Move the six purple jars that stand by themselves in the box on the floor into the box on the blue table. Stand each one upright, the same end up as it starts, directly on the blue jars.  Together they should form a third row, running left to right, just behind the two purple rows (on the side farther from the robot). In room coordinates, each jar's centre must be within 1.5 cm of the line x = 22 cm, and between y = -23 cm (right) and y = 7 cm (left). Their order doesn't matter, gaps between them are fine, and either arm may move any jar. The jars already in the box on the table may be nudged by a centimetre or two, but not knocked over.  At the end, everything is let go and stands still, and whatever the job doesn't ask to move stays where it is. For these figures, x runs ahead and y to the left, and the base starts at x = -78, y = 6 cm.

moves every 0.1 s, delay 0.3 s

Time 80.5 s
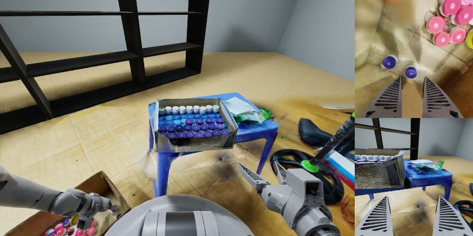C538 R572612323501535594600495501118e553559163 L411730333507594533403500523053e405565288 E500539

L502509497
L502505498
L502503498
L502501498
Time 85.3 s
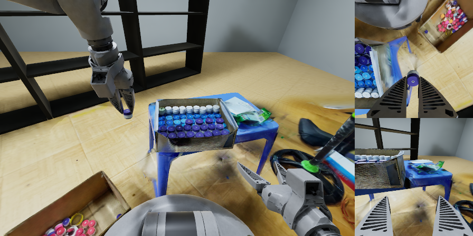C538 R572612323501535594600495501118e553559163 L457579362499597524400501494028e405480281 E500539

L562510504503499501490e551486514
L558512503503499500490e551488510
L546511504503500501490
L538513503503500501490
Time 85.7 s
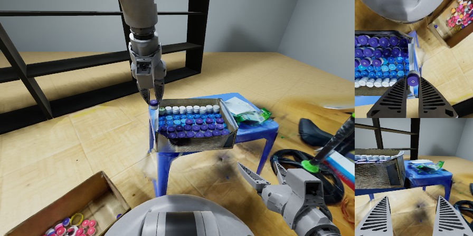C538 R572612323501535594600495501118e553559163 L483574366497595530400500492028e422472287 E500539

L527516501
L519517500e526497501
L509510501e519495498
L503500502
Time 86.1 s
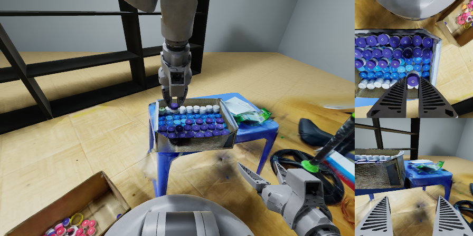C538 R572612323501535594600495501118e553559163 L500579367497594534400499492028e437470291 E500539

L500498502
hold
hold
L499506501
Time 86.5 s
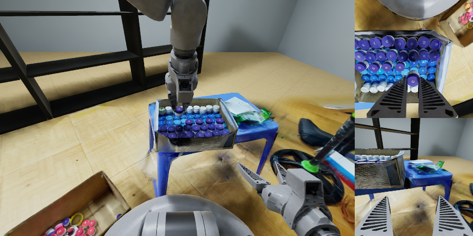C538 R572612323501535594600495501118e553559163 L504582367497594534400499492028e443469292 E500539

L500512501
L499519499
L499524499e508504504
L499526499e509504505
L500523500
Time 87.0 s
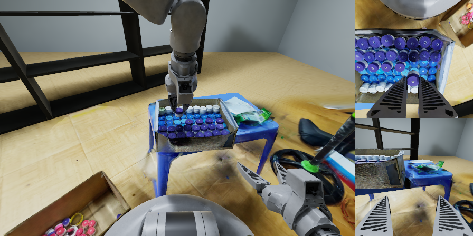C538 R572612323501535594600495501118e553559163 L504585368497594534400500491028e443470292 E500539

L500520500
L500519499
L500514499
L499511499
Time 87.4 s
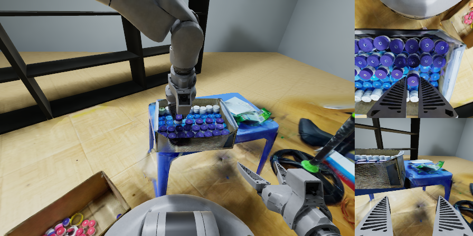C538 R572612323501535594600495501118e553559163 L504594368497594534400500491028e445471294 E500539

L499506500
L499503499
hold
hold
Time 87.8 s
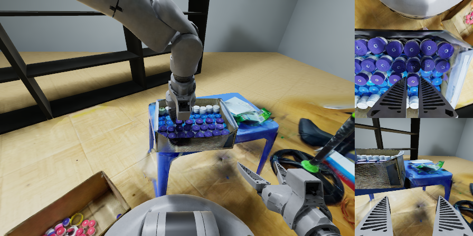C538 R572612323501535594600495501118e553559163 L504599368497594534400500491028e446473296 E500539

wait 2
L500501500500500500514
L500501500500500500508
L500500500500500500507
hold
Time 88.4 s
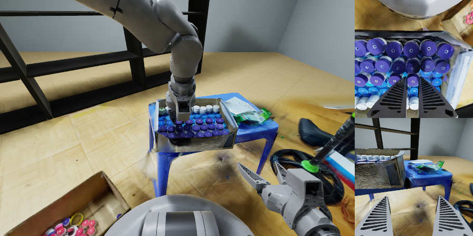C538 R572612323501535594600495501118e553559163 L504599367497594534400500491028e446473296 E500539

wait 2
L500494500
L500487500
L499476500
L500467501
L496458501500499500520
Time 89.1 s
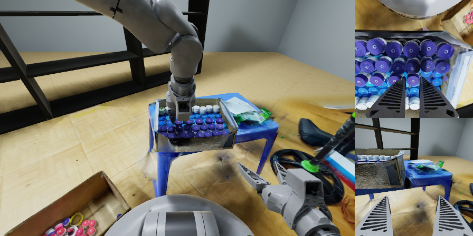C538 R572612323501535594600495501118e553559163 L504598367497594534400499492034e446473296 E500539

L492452501500500500520
L470460500499500499511
L449471498498500499500
L435480496497500500500
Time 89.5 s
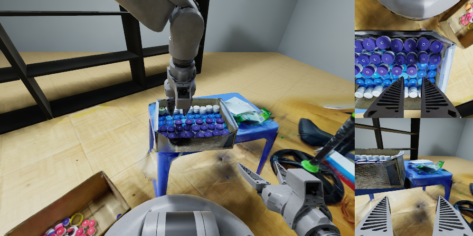C538 R572612323501535594600495501118e553559163 L502586367496594533400499491047e443469291 E500539

L433484496497501500500
L431492495497501499500
L431499493496501499500
L438516491496502499500e462513486
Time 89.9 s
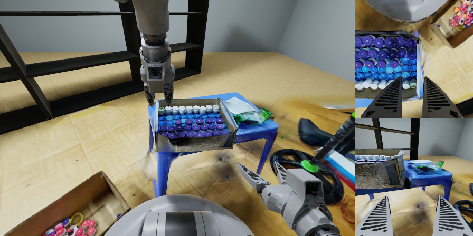C538 R572612323501535594600495501118e553559163 L482576366497595530400499492053e429466285 E500539

L442529492496503499500e465518491
L455542489496503499500
L464553488496503499500
L474562485496503499500
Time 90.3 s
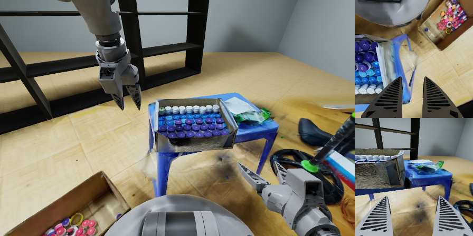C538 R572612323501535594600495501118e553559163 L455580362497597525400498495053e412471279 E500539

L479566485496503499500
L484568485496503499500e479541510
L486569484496504499500e482543511
L487572480496505499500
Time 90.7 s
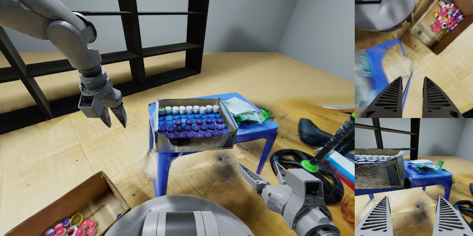C538 R572612323501535594600495501118e553559163 L440602358498598521400498500053e401482279 E500539

L488569478496507499500
L488568476497509499500
L486567473498510500500e487539501
L487565469498512500500e486539497
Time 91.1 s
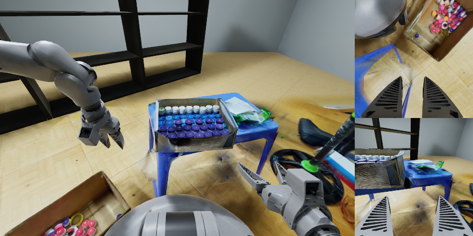C538 R572612323501535594600495501118e553559163 L434629353500598518400499508053e395497283 E500539

L489565464498514499500
L490558462498516499500
L491552464499516499500
L493547469501516498500
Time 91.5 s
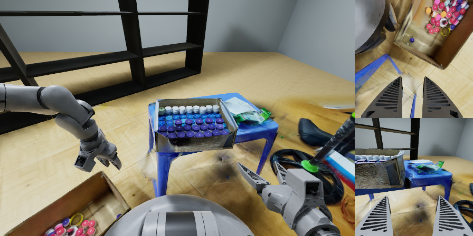C538 R572612323501535594600495501118e553559163 L428655344502599517403498525053e391511283 E500539

L494546471501517498500
L495546475501516498500
L495547480502516498500
L496548483502516497500
